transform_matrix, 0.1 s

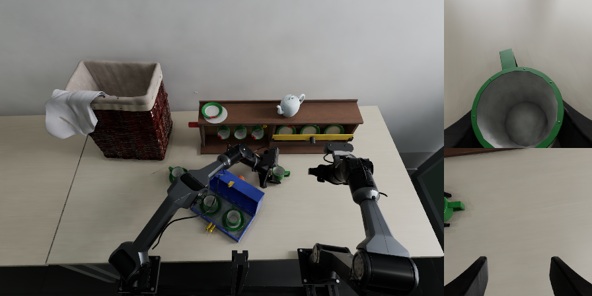R 246 -347 191, 37 -8 -93, -19 -98 1, 52. L 344 -214 20, -16 -76 -63, -98 22 -2, 52. Camera -158 4 998, 55 0 -83, -3 -100 -3
right matrix: 0.910 -0.187 0.370 0.246 -0.171 -0.982 -0.077 -0.347 0.378 0.007 -0.926 0.191; gripper: 0.052
left matrix: -0.156 -0.975 -0.158 0.344 -0.615 0.221 -0.757 -0.214 0.773 -0.021 -0.634 0.020; gripper: 0.052

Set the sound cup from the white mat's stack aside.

right matrix: 0.910 -0.187 0.370 0.246 -0.170 -0.982 -0.077 -0.347 0.378 0.007 -0.926 0.192
left matrix: -0.154 -0.974 -0.167 0.344 -0.614 0.227 -0.756 -0.214 0.774 -0.014 -0.633 0.021; gripper: 0.070
